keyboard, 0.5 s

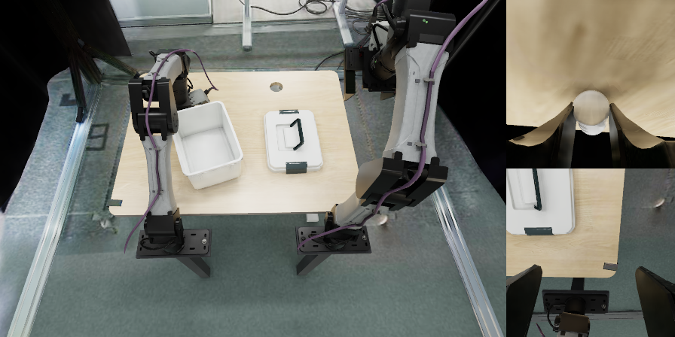R 272 531 485, -2 88 47, 100 1 2, 87. L -299 818 634, -19 98 -9, 37 -2 -93, 30. Camera 838, 0 88 47, 100 0 0

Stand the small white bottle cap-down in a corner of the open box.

L> d5 r25 w4 i5 q1 x11
